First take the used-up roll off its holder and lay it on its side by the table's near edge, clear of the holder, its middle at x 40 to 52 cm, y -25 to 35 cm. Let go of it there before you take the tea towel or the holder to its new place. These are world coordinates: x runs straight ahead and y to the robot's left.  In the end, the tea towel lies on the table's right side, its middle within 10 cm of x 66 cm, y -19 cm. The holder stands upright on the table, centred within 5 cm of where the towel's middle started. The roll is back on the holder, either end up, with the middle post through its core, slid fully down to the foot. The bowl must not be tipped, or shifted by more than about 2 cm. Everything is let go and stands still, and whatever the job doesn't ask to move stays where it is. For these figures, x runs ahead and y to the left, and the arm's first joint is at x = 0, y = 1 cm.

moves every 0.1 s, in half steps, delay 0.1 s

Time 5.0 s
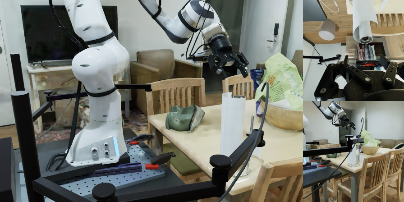C518 R578558479527568431593501537088e459459493

R518590483503494501500
R513578489504494499500
R509582495504494501500
R504580499504494501500
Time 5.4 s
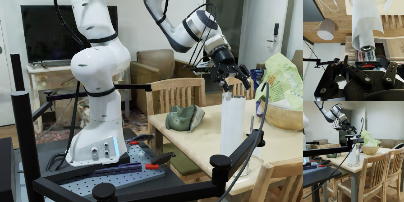C518 R581569476527567431593501538088e469458489

R501572504504494501500
R498568505504496501500
R498548505504496501500
R496532506
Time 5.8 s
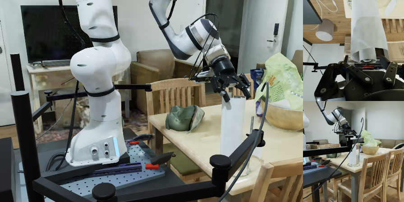C518 R581577476528567431592501539088e475458487

R500518506504498501476
R505510509504498501476
R510508509504498501460
R512508511503498501463
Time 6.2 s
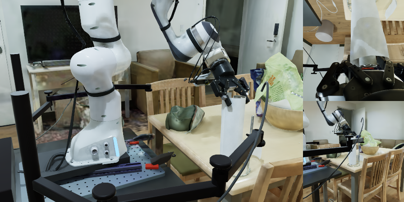C518 R582578477528567432592501539067e477459486

R509510508503498501460
R506510504503498501460
R501508502503498501460
R499508503503498501460
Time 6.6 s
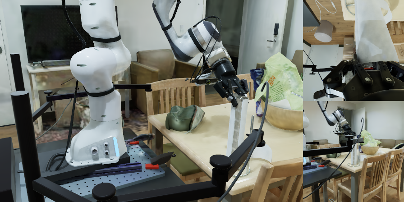C518 R583578477529568432592500540044e478459485

R499508503501498502460
R499508503501498502460
R499508503
R497508503
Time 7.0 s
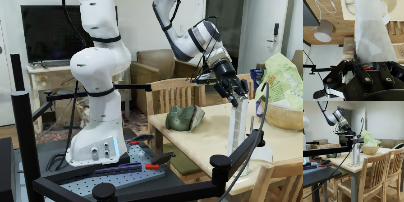C518 R583578477529568432592501540044e478459485

R497508503
R497508503
R497486499504500501490
R497464497507500502490
R497424497509500501490
R496386495509500501490
R497348492
